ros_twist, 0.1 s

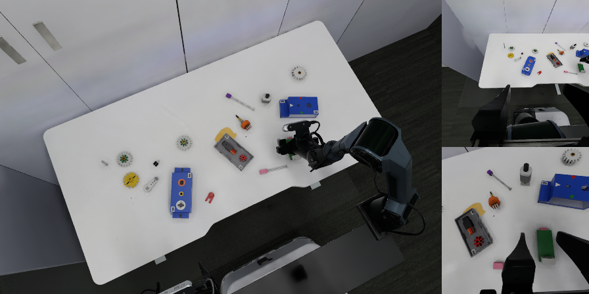R 328 -194 81, 53 -1 -85, -16 -98 -9, 62. L 86 299 344, 71 -1 -70, 0 -100 2, 100. Camera 132 192 1229, 23 -13 -96, -43 -90 2

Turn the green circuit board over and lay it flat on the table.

right_twist: {linear: {x: -0.038, y: -0.024, z: -0.042}, angular: {x: -0.13, y: 0.05, z: -0.03}}
right_gripper: {position: 0.062}
left_twist: {linear: {x: 0.000, y: 0.000, z: 0.000}, angular: {x: 0.00, y: 0.00, z: 0.00}}
left_gripper: {position: 0.100}
